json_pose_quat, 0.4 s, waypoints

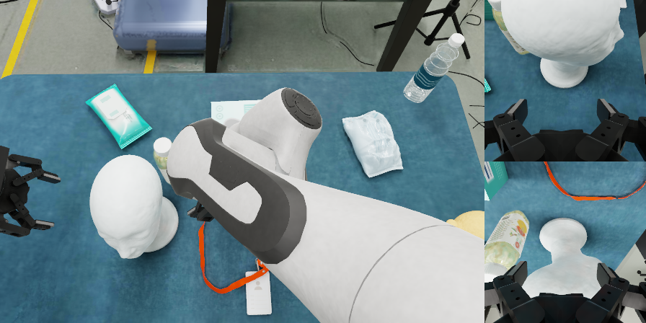R 422 97 201, -8 54 -84, -99 -10 3, 85. L 392 374 198, 6 -51 -86, -99 -10 -1, 85. Camera 198 -9 861, 40 1 -91, 3 -100 0
{"right": {"position": [0.422, 0.097, 0.201], "rotation": [0.180, -0.708, 0.647, 0.218], "gripper": 0.085}, "left": {"position": [0.392, 0.374, 0.198], "rotation": [0.175, 0.715, -0.647, 0.198], "gripper": 0.085}}

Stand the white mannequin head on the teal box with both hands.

{"right": {"position": [0.417, 0.093, 0.202], "rotation": [0.183, -0.708, 0.652, 0.200]}, "left": {"position": [0.382, 0.368, 0.204], "rotation": [0.186, 0.711, -0.648, 0.201]}}
